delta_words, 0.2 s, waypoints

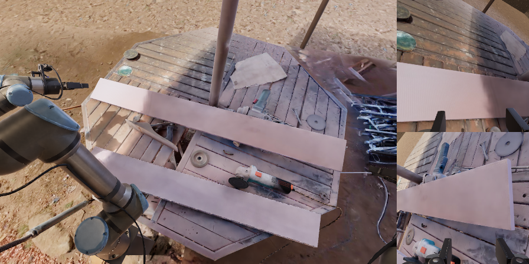R 680 782 283, -54 59 60, 73 68 -2, 52. L -561 782 721, 69 53 50, 73 -53 -43, 67. Camera 1015, 0 86 51, 100 0 0

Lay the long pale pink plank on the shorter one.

R right 28 down 43 away 28 tipaway 3 ccw 3 tipleft 6 open 1 L left 48 down 33 away 47 cw 1 tipright 6 open 1
